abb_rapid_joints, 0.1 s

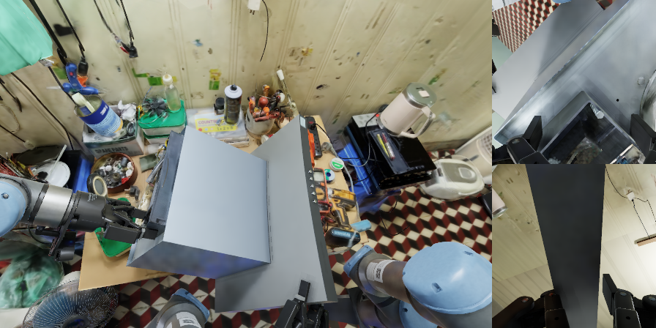R joints 30 -106 -93 -173 58 38, 111 -32 398, 88 -45 18, 29 79 54, 41. L joints -48 -74 -100 -143 61 -76, 303 297 382, -15 -79 -59, 70 33 -63, 88. Camera 122 165 979, 46 -16 -87, -17 -98 9
T_ROB_R: MoveAbsJ [30.4,-105.6,-93.4,-172.9,58.2,38.4], vmax, fine, tool0;
T_ROB_R: g_MoveTo 40.5;
T_ROB_L: MoveAbsJ [-48.1,-74.1,-100.3,-143.5,61.0,-76.2], vmax, fine, tool0;
T_ROB_L: g_MoveTo 87.6;

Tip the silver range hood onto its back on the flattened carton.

T_ROB_R: MoveAbsJ [30.7,-106.7,-92.6,-172.6,58.6,38.3], vmax, fine, tool0;
T_ROB_R: g_MoveTo 0.0;
T_ROB_L: MoveAbsJ [-47.8,-74.4,-100.6,-143.1,61.1,-75.9], vmax, fine, tool0;
T_ROB_L: g_MoveTo 87.2;
